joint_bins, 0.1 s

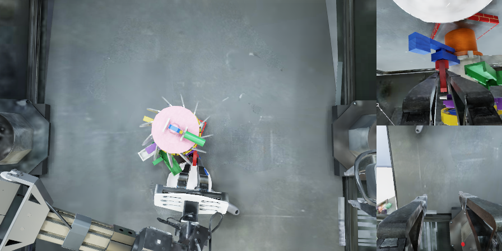R joints 25 -51 42 0 72 30, -87 -292 242, -18 39 -90, 98 -2 -21, 42. L joints -24 37 -17 42 88 62, -53 -8 114, 71 -7 -70, 11 99 0, 6. Camera -4 6 721, 6 0 -100, 0 -100 0

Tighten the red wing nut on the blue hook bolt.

128 128 128 128 128 128 180 128 128 129 128 127 128 0
